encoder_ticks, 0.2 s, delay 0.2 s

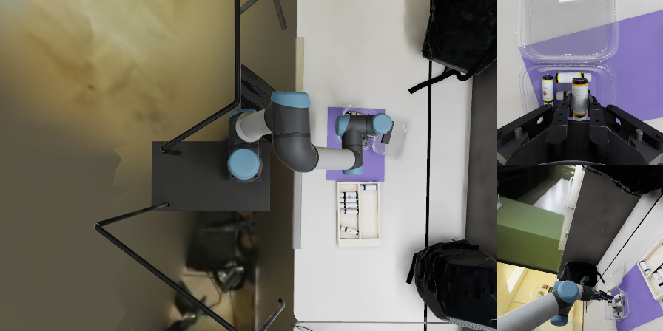R joints -179 -69 119 -141 -90 16, 501 143 97, 1 0 -100, -25 -97 0, 22. Camera 38 -51 1980, -1 3 -100, 100 0 -1
13,1265,3407,445,1022,2226,22

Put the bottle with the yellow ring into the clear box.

15,1285,3404,433,1026,2229,0
